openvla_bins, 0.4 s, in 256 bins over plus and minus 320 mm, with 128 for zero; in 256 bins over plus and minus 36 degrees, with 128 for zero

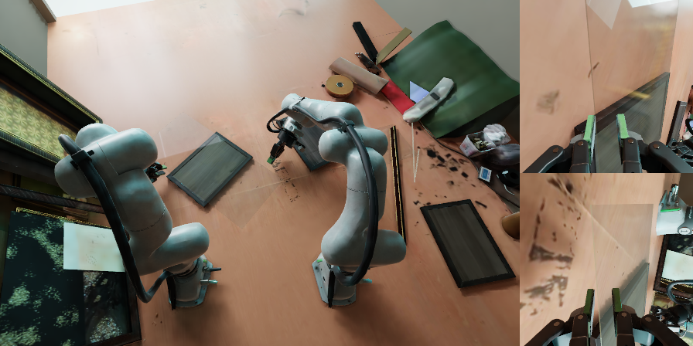R 54 -60 1309, -53 84 12, -29 -5 -96, 25. L -468 -15 1266, 44 -21 87, 42 -81 -41, 28. Camera 1168, 2 -48 -88

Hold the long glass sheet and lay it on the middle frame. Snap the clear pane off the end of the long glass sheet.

126 132 132 128 128 128 70 128 130 133 128 128 128 79
